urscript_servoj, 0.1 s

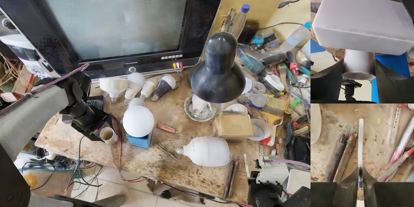R joints -22 41 20 -24 -14 -29, 215 -289 60, 73 -3 -68, 14 -97 19, 6. L joints 11 101 69 -64 9 -57, 268 223 57, -9 -17 -98, 93 -37 -2, 49. Camera 145 10 628, 44 9 -89, 20 -98 0
servoj([-0.3907, 0.7178, 0.3521, -0.4176, -0.2522, -0.5049]) # right
rq_move(237) # right
servoj([0.1894, 1.7637, 1.1958, -1.1229, 0.1581, -0.9965]) # left
rq_move(112) # left

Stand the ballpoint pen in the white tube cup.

servoj([-0.2572, 0.6340, 0.4973, -0.5641, -0.2156, -0.6599]) # right
rq_move(253) # right
rq_move(136) # left
